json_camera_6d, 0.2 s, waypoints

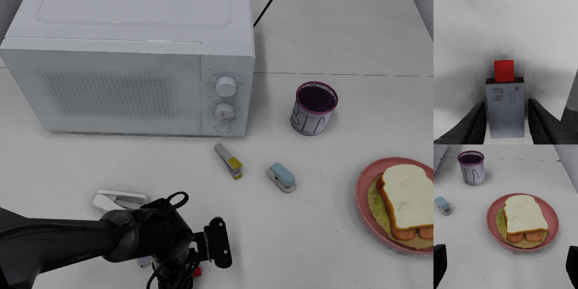R 322 175 440, 5 -42 91, 100 3 -4, 100. L -73 234 678, -2 55 83, 17 82 -54, 36. Camera 708, 2 -56 -83
{"right": {"position": [0.322, 0.175, 0.440], "rotation": [0.015, -0.909, -0.417, 0.999, 0.033, -0.037], "gripper": 0.100}, "left": {"position": [-0.073, 0.234, 0.678], "rotation": [0.985, -0.129, 0.115, 0.171, 0.823, -0.542], "gripper": 0.036}}

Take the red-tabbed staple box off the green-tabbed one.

{"right": {"position": [0.322, 0.175, 0.440], "rotation": [0.015, -0.909, -0.417, 0.999, 0.033, -0.037], "gripper": 0.100}, "left": {"position": [-0.073, 0.234, 0.677], "rotation": [0.987, -0.118, 0.113, 0.161, 0.823, -0.544], "gripper": 0.045}}
